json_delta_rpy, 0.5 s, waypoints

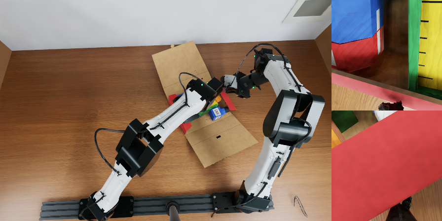R 443 -266 51, 9 49 -87, 99 -15 2, 0. L 351 -40 77, 24 29 -92, -88 -33 -34, 0. Camera 68 20 797, 37 -1 -93, -4 -100 -1

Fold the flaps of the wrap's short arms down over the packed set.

{"right": {"position": {"x": -6.4, "y": 5.0, "z": -4.1}, "rotation": {"roll": 0.3, "pitch": 1.1, "yaw": 0.0}}, "left": {"position": {"x": -9.7, "y": -8.1, "z": -30.8}, "rotation": {"roll": 0.7, "pitch": 3.8, "yaw": 0.5}}}
